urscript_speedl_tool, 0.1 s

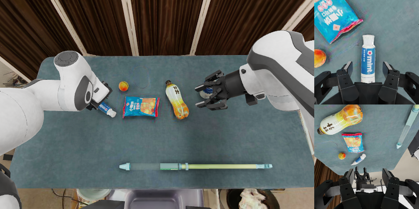R 145 566 260, -71 71 0, -7 -8 -99, 54. L -268 753 322, 0 100 0, -60 0 -80, 58. Camera 859, -1 93 38, 100 1 0

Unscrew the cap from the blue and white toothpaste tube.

speedl(in_tool([-0.009, 0.009, -0.001, -0.04, -0.02, 0.02]), a=5) # right
rq_move(93) # right
speedl(in_tool([0.001, 0.003, 0.124, 0.00, 0.00, 0.00]), a=5) # left
rq_move(81) # left
